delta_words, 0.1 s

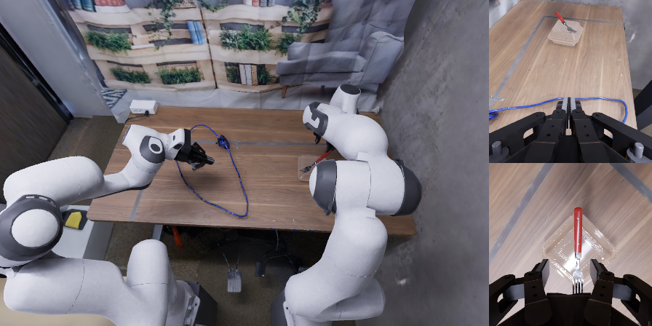R 345 909 700, -3 100 3, 60 4 -80, 50. L -147 861 586, 76 64 10, 14 0 -99, 1. Camera 1096, 0 83 55, 100 1 0

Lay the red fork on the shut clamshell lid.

R right 7 up 6 near 13 tipnear 2 ccw 1 tipright 2 open 1 L tipaway 0 close 1
